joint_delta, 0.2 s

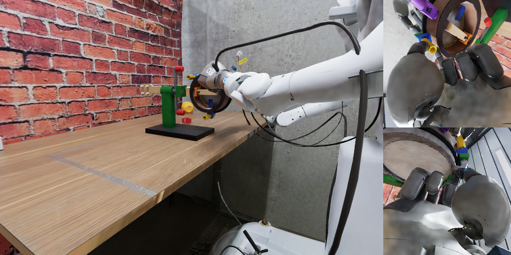R joints -72 -18 -17 -87 26 57 29, 377 -46 251, -4 97 22, -99 -1 -15, 0, tips -52 -162 219, -56 -165 222, -30 -140 134, -6 -137 139, 10 -146 127. L joints 89 49 9 -125 9 -23 17, 365 54 246, 12 -93 -33, 98 7 17, 16, tips -56 157 216, -55 183 217, -28 153 120, -7 157 116, 12 161 110. Camera 28 820 242, 52 -83 -22, -85 -53 0

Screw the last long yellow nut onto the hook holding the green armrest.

Rt499501500i500500500m500500500 L471471526553583441559484t500500500i500500500m500500500r500500500
